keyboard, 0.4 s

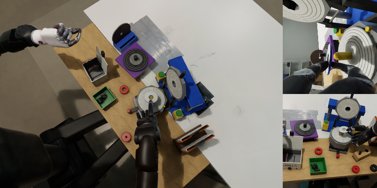R 30 785 193, 14 30 94, 10 94 -32, 2, tips -19 92 178, -20 118 188, -27 87 128, -44 92 126, -64 97 121. L -234 623 426, 81 0 59, 57 -27 -78, 0, tips -2 112 160, -3 141 166, 13 111 115, 30 104 112, 46 110 111. Camera 917, -1 96 27, 100 1 0

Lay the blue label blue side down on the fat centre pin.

R> d7 f4 w2 x2
